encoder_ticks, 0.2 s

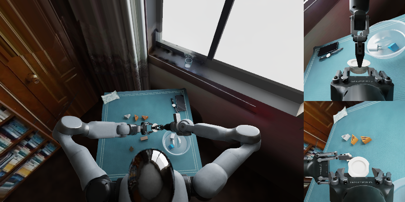R joints 14 37 -83 108 126 -14 13, 461 -42 141, 33 63 -70, 26 -78 -57, 76. L joints 150 52 -70 -104 -51 -3 -3, 466 -21 129, 30 -70 -65, -90 1 -43, 48. Camera -87 -11 1357, 55 -1 -84, -5 -100 -2
2207,2471,1104,3280,3481,1891,2195,76,3759,2635,1249,866,1465,2019,2018,48

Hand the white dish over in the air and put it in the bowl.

2201,2484,1103,3270,3479,1895,2194,77,3759,2635,1249,866,1465,2019,2018,31
